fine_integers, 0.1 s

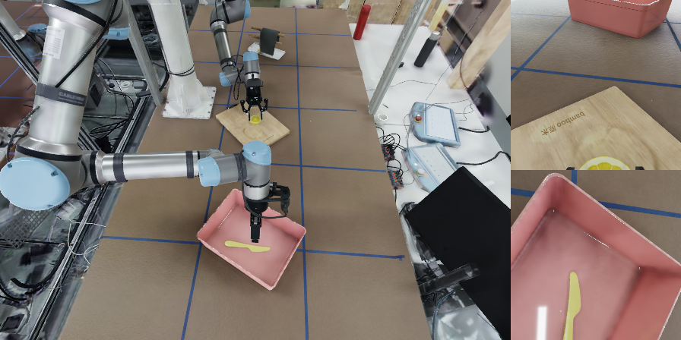R 412 -806 169, 1 -34 -94, 2 -94 34, 87. L 369 -169 64, 13 -78 -61, -99 -16 0, 57. Camera 434 -1137 996, -4 57 -82, 100 7 0
41186,-80583,16890,27926,315,113,8710,36853,-16903,6430,18326,-15528,8940,5703

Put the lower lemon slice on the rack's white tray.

41175,-80582,16895,27924,314,113,8760,37024,-15306,7457,18294,-15487,9000,1758
